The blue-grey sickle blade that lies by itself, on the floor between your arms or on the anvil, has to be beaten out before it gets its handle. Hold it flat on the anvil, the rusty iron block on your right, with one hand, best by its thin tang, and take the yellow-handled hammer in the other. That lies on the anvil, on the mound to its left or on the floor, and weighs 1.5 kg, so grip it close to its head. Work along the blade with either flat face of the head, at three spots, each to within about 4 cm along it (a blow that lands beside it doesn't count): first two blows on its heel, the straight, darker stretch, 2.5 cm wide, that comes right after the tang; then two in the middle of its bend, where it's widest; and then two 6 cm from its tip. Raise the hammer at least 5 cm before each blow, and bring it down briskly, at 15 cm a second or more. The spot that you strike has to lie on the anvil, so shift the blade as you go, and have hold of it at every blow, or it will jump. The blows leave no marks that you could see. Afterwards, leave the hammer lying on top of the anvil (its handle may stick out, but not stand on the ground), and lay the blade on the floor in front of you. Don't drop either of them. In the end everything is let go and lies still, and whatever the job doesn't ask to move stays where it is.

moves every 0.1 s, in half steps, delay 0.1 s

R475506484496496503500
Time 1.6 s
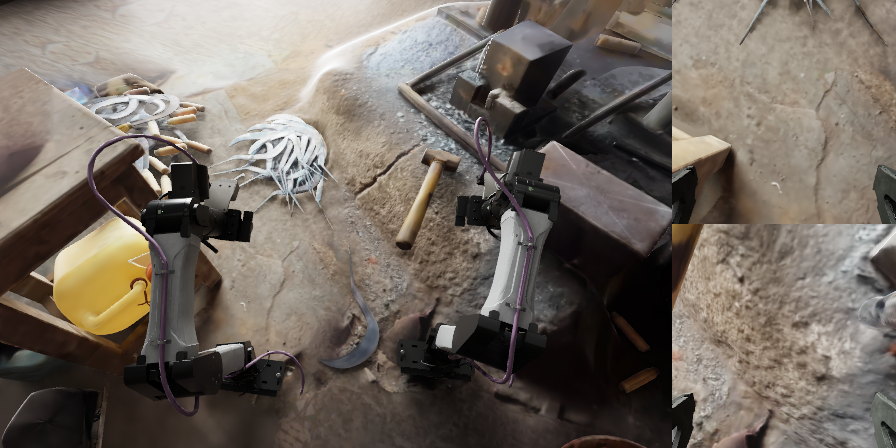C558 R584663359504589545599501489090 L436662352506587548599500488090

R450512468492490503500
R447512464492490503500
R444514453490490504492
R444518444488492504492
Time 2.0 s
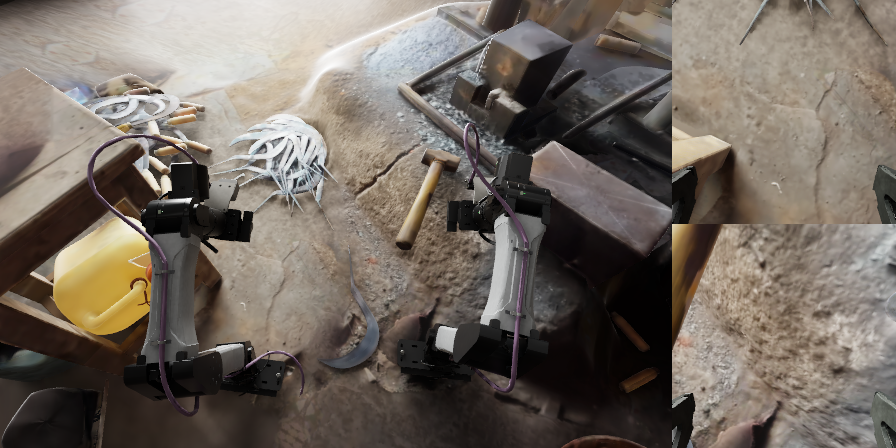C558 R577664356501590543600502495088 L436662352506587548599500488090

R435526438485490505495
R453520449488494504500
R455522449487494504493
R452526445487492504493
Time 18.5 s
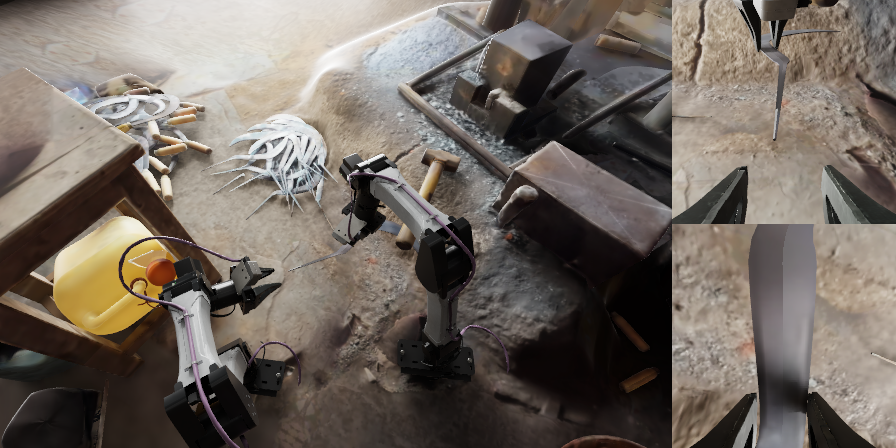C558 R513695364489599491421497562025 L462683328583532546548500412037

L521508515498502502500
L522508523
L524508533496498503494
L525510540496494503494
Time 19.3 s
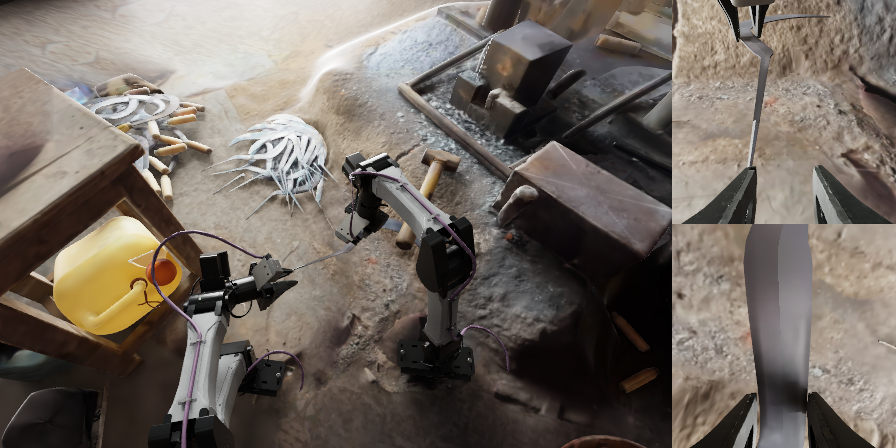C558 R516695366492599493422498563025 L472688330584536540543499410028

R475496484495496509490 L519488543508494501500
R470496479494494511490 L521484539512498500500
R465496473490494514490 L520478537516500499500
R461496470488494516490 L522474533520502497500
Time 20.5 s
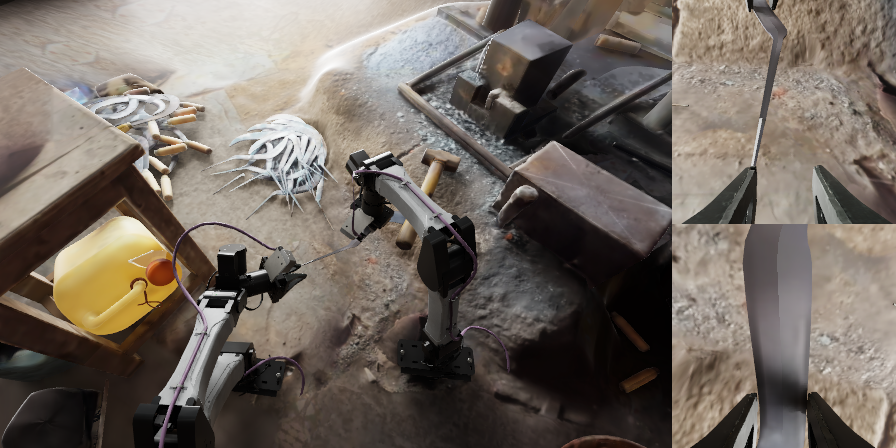C558 R521695370501600500424500566025 L477693336580543542550492414028

R442494453482490523490 L515460518526508496500
R442496453480490524490 L515460518526508496500
R442494453480490524490 L515458518526508496500
R442494453482490523490 L515460518526508496500
R442494453482490523490 L515460518526508496500
R442496453480490524490 L515460518526508496500
R442496453480490524490 L515460518526510496500
R442496453482490523490 L515460518524510496500
R442496453482490523490 L515460518526510496500
R442496453480490524490 L500500500500500500500
R442496453480490524490
R442496453482490523490
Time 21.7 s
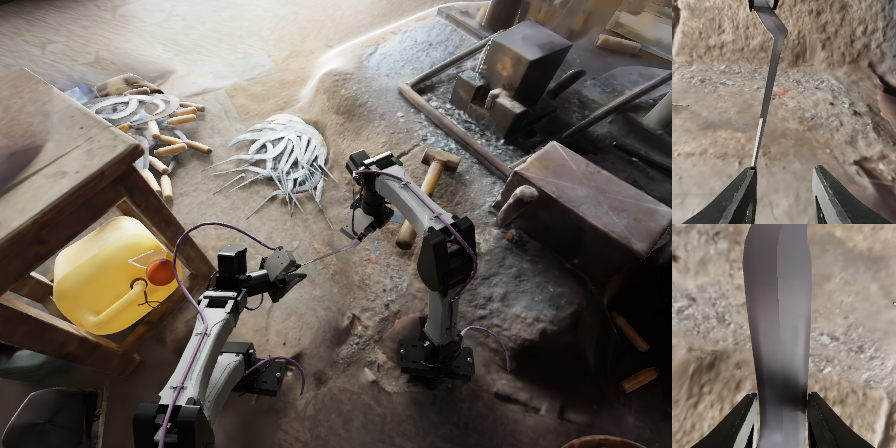C558 R521695370501600501424500566025 L477693336580543542550491414028

R444496455482490523490 L503496504
R446496454480492524490 L503494508506502499500
R446496456480492524490 L504490510508502499500
R448496458482492523490 L504488510510502498500
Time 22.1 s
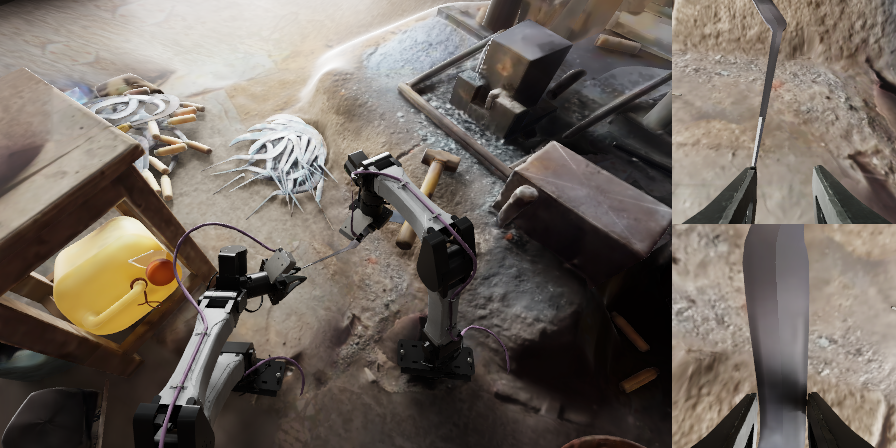C558 R520695370501600501424500565025 L476695335579545541551488415028

R450496457482492523490 L504484512512502498500
R450496457482492523490 L504484512512502498500
R450496457482492523490 L504484513512502498500
R450496457482492523490 L504482513512502498500
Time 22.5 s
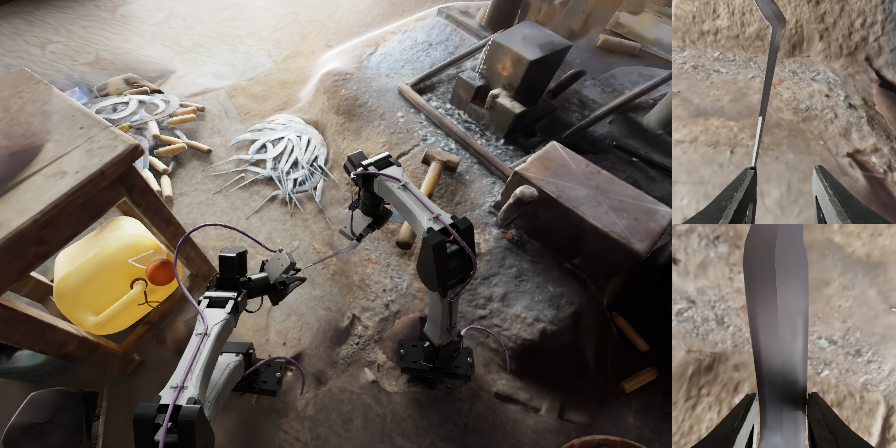C558 R520695370501600501424500565025 L476696335579545540551487415028

R465496469485494519490 L500482512512502498500
R476496478488496516490 L495482509512502498500
R485496484490498512490 L493482507512502498500
R488496486490498512490 L497482507512504498500
R496496490493498507490 L497482507512504500500
R503496495495498505490 L497484505512504500500
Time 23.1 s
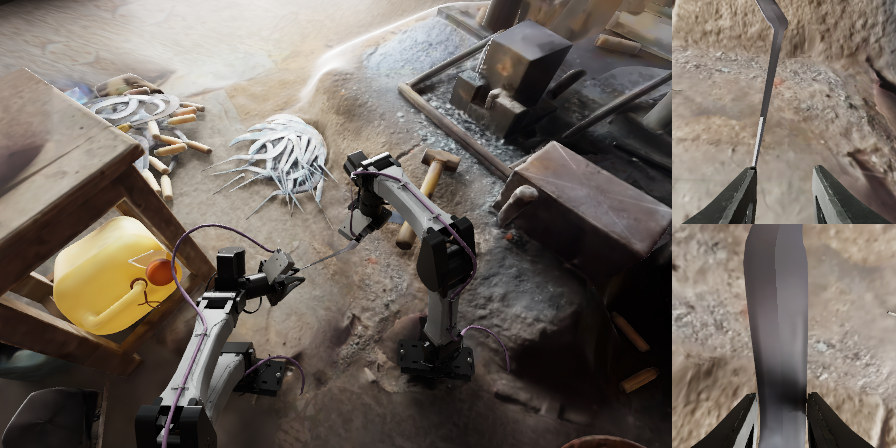C558 R519695369499600500424499565025 L475696335579545541551487415028

R508496501496498503490 L497484505512504500500
R515496504498498500490 L497484505510504500500
R520496509500500498490 L497484505510504500500
R526496512501500496490 L497486505508504501500
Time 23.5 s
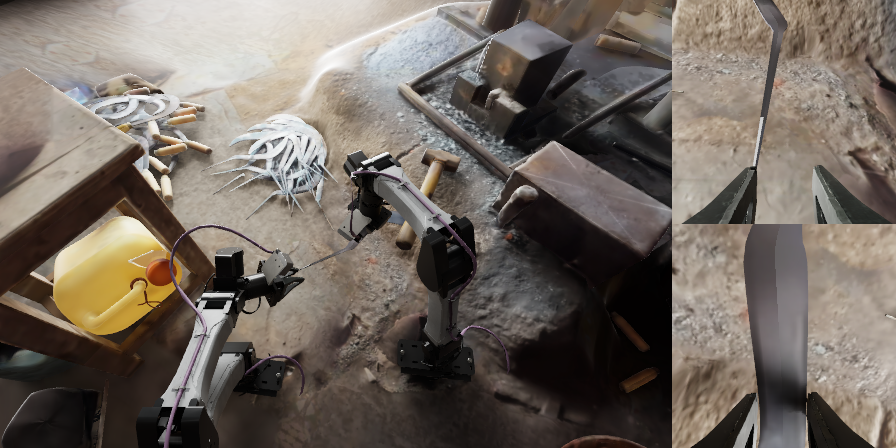C558 R519695369498600499424499565025 L475695334580544541551488415028

R529496516503502493490 L497484505508504499500
R527496514503500493490 L499484504508504499500
R527496514503500493490 L499482506508504499500
R529498516505502491490 L501480506510504498500
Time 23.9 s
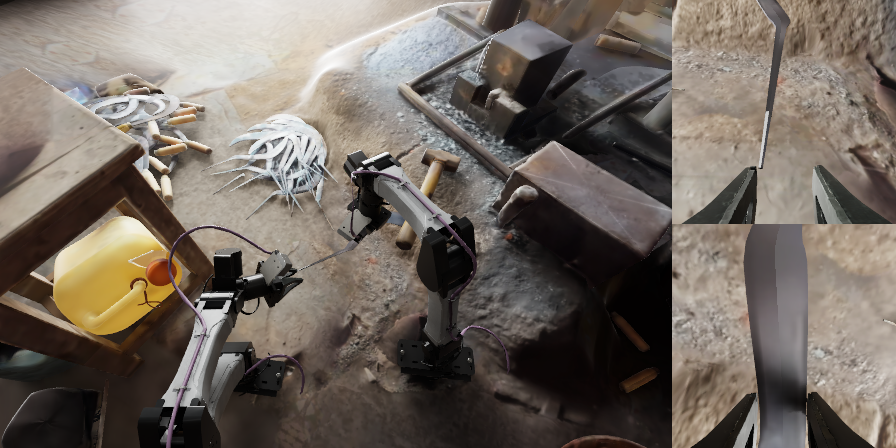C558 R518695368496600498423499564025 L474696334579545541551488415028

R532498519505502491490 L501480506510504498500
R532498519507502491490 L501478508510504498512
R532498519507502491490 L501484506508502499512
R529500517506502489490 L501488506506500499507
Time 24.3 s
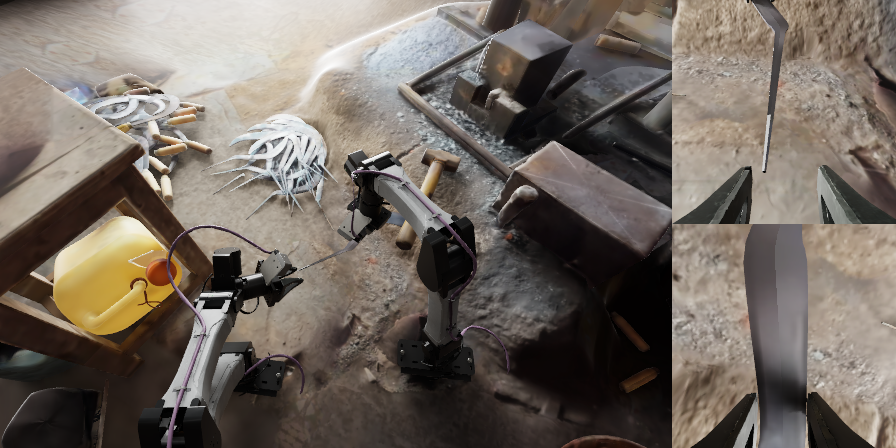C558 R518695368496600497423498564025 L474694334580543541550490414036

R525500514505502491490 L500496502
R516500510505500493490
R509500505
L500500502500500500513
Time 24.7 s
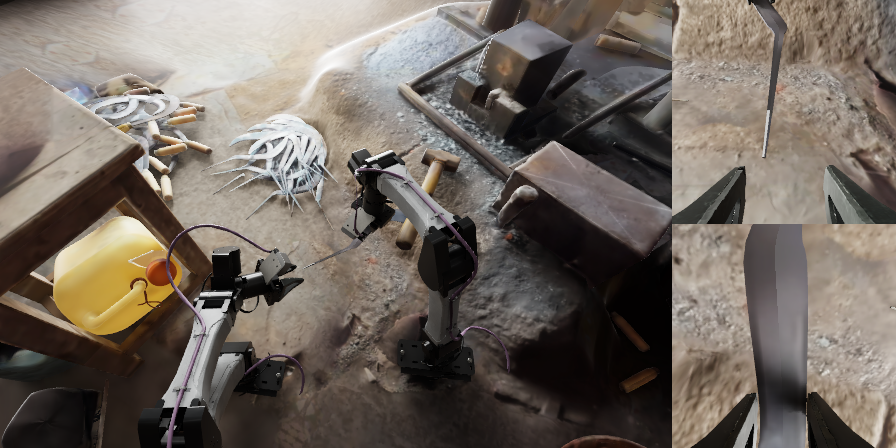C558 R522694370499600499424500565025 L474693335580542542549492413039

L500502502498500500513
L500502500498500500507
hold
hold
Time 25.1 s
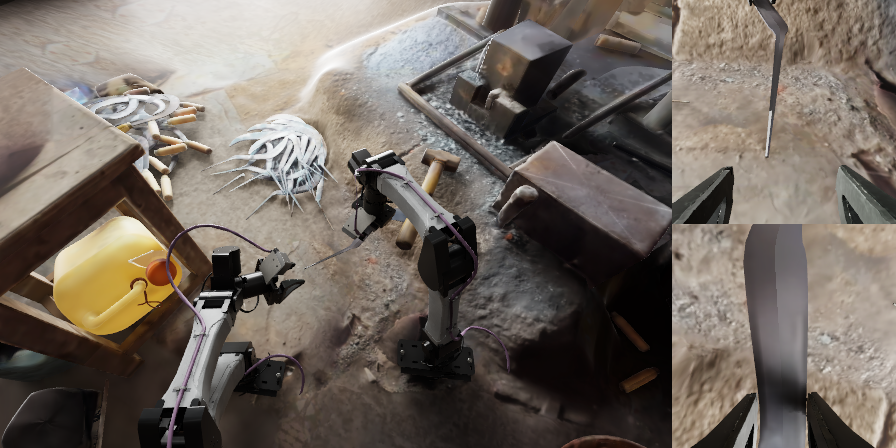C558 R522694371500600500424500565025 L474693335580542542549492413052

hold
L500500500498500500511
L500500500500500500511
L500500500500500500506
hold
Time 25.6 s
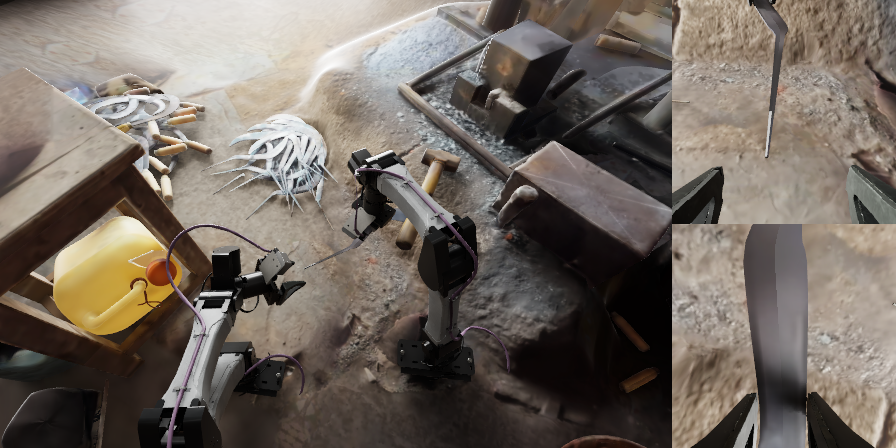C558 R522694371500600500424500565025 L474693335580542542549492413062

hold
hold
hold
hold
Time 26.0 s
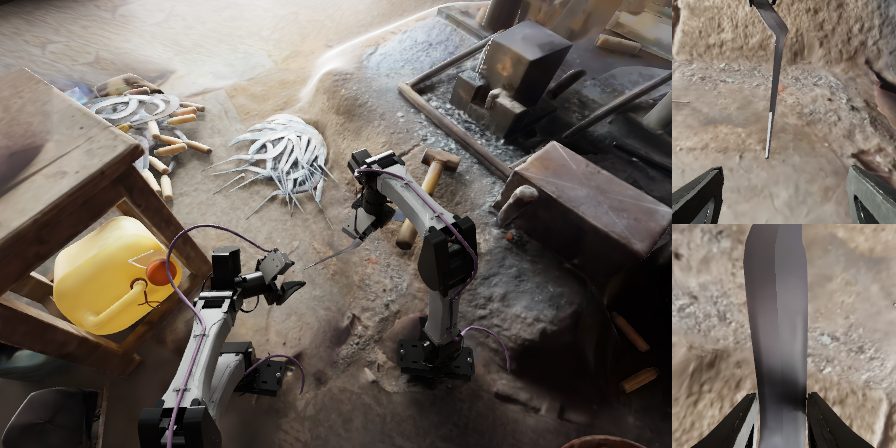C558 R522695371500600500424500565025 L474693335580542542549492413062

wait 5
R493502497498500502490 L504498501502500500500
R489500492497500505490 L507496503506500499500
R482500489495498505490 L509496507510500498492
R477500485493498507490 L511498508512500500492
R470500479491498510490 L513500508514498500490
R466500475490496512490 L513504508514498500494
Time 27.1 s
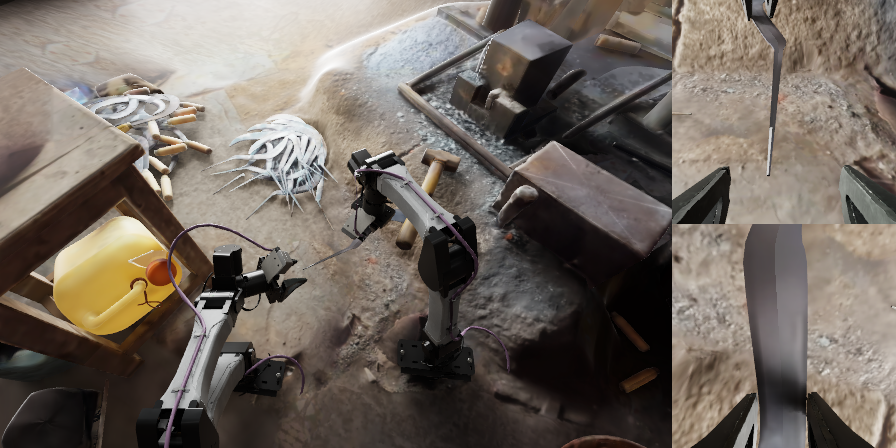C558 R521695370499600499423499564025 L476691336582539542548496412054

R472500478491498510490 L506508509510496500500
R474500478491498510490 L502506512508494501495
R476500480491500508490 L502506510506494501495
R476500478489500508490 L503508508506494501500
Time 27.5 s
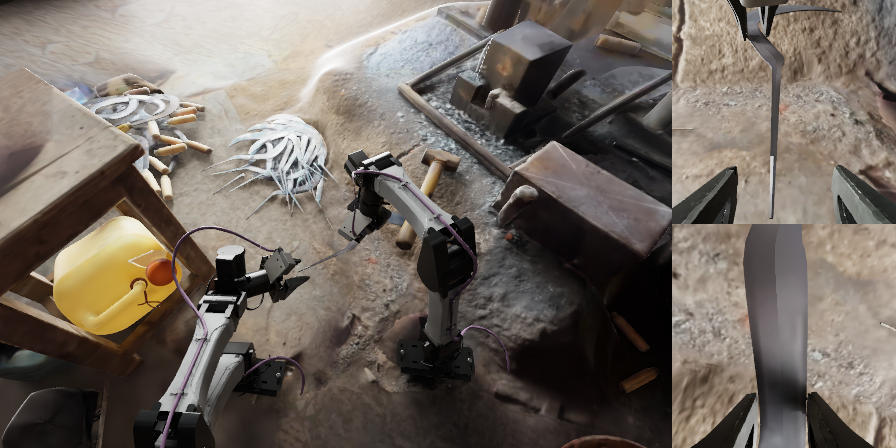C558 R518694368495600497422498563025 L478690336583536544547500412046

R476500478489500510490 L503510508506494501500
R476500478489498510490 L503510508508494501500
R481500481491500508490 L501510508506494501500
R483500481491500506490 L499510506504494501495
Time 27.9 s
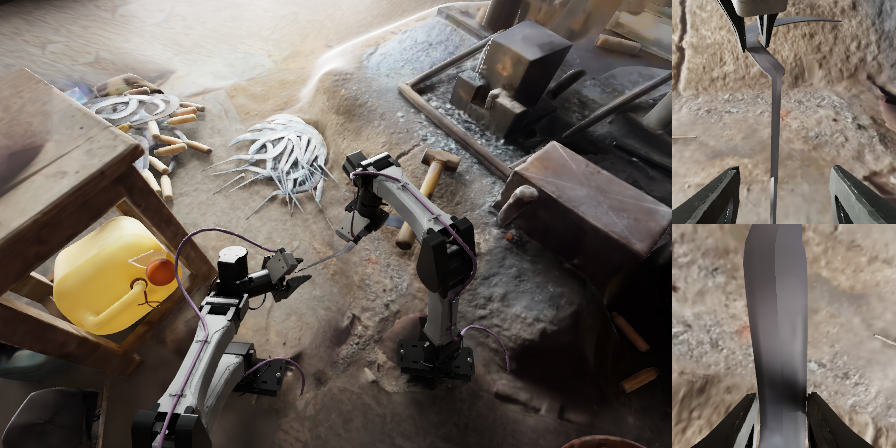C558 R516694367492600495422497562025 L479689336583534544546503411045

R483500483493500505490 L499510506504494501495
R487500484492500503490 L497512505
R488502486492500503490 L497514505
R490500486494500503490 L497514505
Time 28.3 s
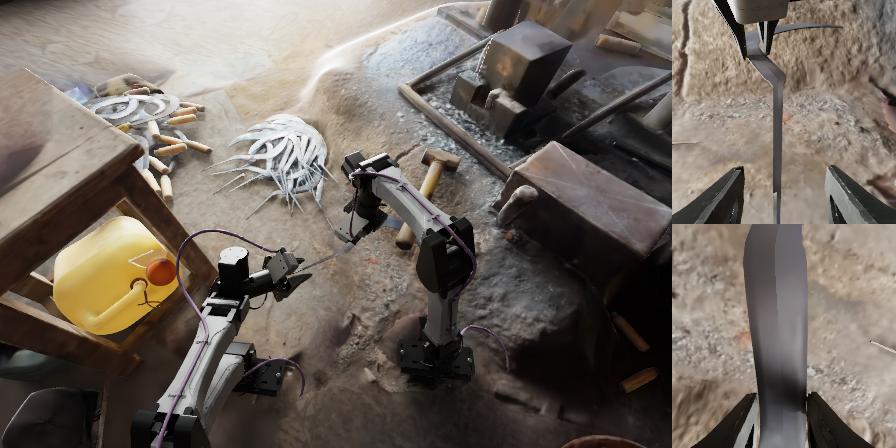C558 R515694366491599494422496562025 L480689337583532545546505412041

R492502487494500503490 L495514505
R492502487494500503490 L496512503
R492500487494500503490 L498506502
R492498489
